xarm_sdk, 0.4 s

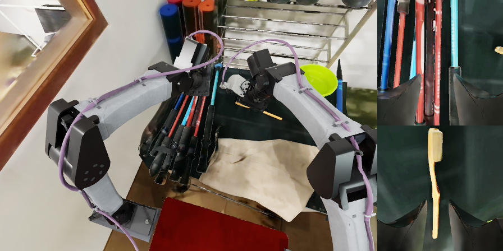R 487 -61 30, 27 20 -94, 95 -22 22, 28. L 467 152 114, 66 -3 -75, 4 -100 8, 43. Camera 84 22 644, 39 22 -89, 26 -96 -13
right.set_servo_cartesian([486.6, -60.6, 30.0, 166.7, -14.4, 80.2])
right.set_gripper_position(278)
left.set_servo_cartesian([467.3, 151.6, 113.6, 173.9, -40.9, 6.2])
left.set_gripper_position(419)

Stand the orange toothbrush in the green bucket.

right.set_servo_cartesian([485.1, -60.6, 16.9, 168.1, -13.8, 80.4])
right.set_gripper_position(270)
left.set_servo_cartesian([467.2, 151.4, 113.6, 173.8, -40.8, 6.2])
left.set_gripper_position(411)
